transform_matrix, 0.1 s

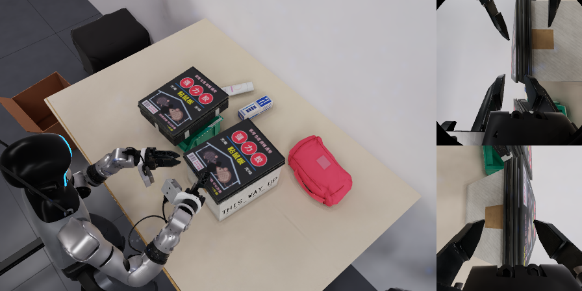R 353 -127 148, 73 55 -42, 50 -1 87, 81. L 334 -24 170, 81 -58 -2, -1 1 -100, 32. Camera 90 -581 1151, 32 45 -84, 82 -58 0
right matrix: -0.471 0.501 0.726 0.353 0.837 -0.006 0.547 -0.127 0.279 0.865 -0.417 0.148; gripper: 0.081
left matrix: -0.583 -0.012 0.812 0.334 -0.813 0.010 -0.583 -0.024 -0.001 -1.000 -0.016 0.170; gripper: 0.032

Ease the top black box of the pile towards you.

right matrix: -0.457 0.502 0.734 0.358 0.846 -0.009 0.533 -0.138 0.274 0.865 -0.421 0.150
left matrix: -0.602 -0.005 0.798 0.334 -0.798 0.005 -0.602 -0.037 -0.001 -1.000 -0.007 0.173; gripper: 0.033
